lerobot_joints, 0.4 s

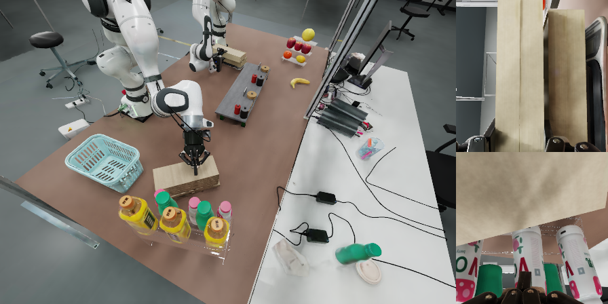R joints -10 18 -17 -120 -86 162 -63, 614 -844 206, 41 -62 -67, 87 49 8, 0. L joints -83 48 3 -104 29 68 -75, 207 244 118, 28 96 -5, -1 -5 -100, 45. Camera 857 -1146 874, -21 55 -81, 89 44 7
{"right_j1.pos": -10.0, "right_j2.pos": 17.6, "right_j3.pos": -17.4, "right_j4.pos": -120.2, "right_j5.pos": -85.9, "right_j6.pos": 161.9, "right_j7.pos": -63.0, "right_grip.pos": 0, "left_j1.pos": -83.4, "left_j2.pos": 47.5, "left_j3.pos": 3.3, "left_j4.pos": -104.0, "left_j5.pos": 29.1, "left_j6.pos": 68.3, "left_j7.pos": -74.8, "left_grip.pos": 52}

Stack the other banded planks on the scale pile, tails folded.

{"right_j1.pos": -12.2, "right_j2.pos": 21.2, "right_j3.pos": -19.0, "right_j4.pos": -117.4, "right_j5.pos": -90.7, "right_j6.pos": 165.7, "right_j7.pos": -65.7, "right_grip.pos": 0, "left_j1.pos": -83.4, "left_j2.pos": 47.5, "left_j3.pos": 3.3, "left_j4.pos": -104.0, "left_j5.pos": 29.1, "left_j6.pos": 68.3, "left_j7.pos": -74.8, "left_grip.pos": 6}
